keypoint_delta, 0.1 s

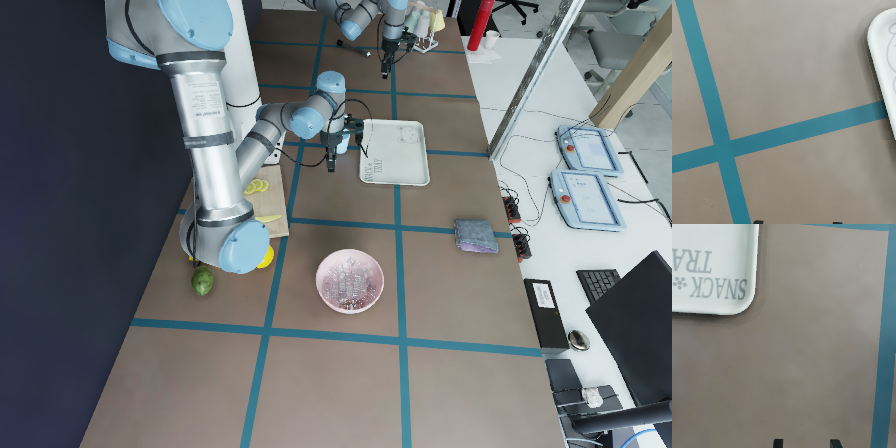R -7 847 829, 0 100 0, -2 0 -100, 36. L 230 857 1395, 1 100 3, -36 3 -93, 50. Camera 1013, 1 82 57, 100 -1 0

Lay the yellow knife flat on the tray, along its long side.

R490492495499500505499500496 L503496506496501497500500505
